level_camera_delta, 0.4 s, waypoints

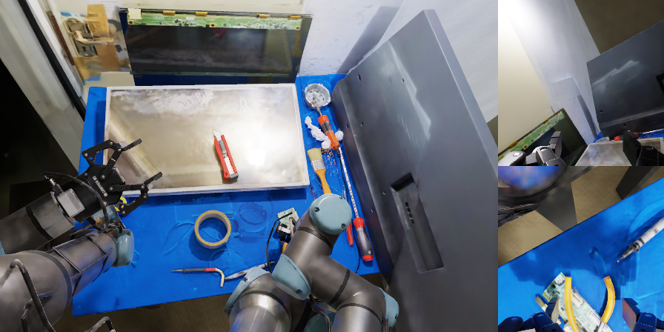R 222 950 192, 0 100 0, -93 0 36, 74. L -126 674 301, 80 0 60, 54 43 -72, 70. Camera 975, 9 91 40, 99 -10 0

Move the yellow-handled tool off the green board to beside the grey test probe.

R500511500500500500501 L500500500500500500501
